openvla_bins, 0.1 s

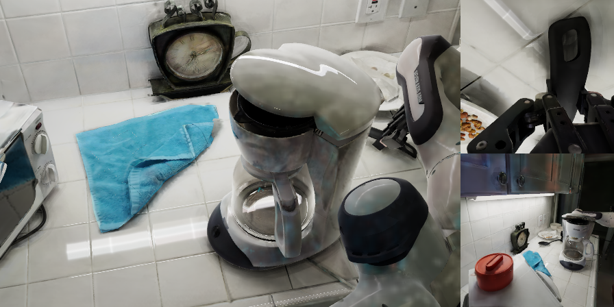R 315 -28 1278, -42 46 78, -43 65 -62, 24. Camera 920, 0 -69 -72

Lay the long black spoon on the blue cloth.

128 128 128 128 128 128 1
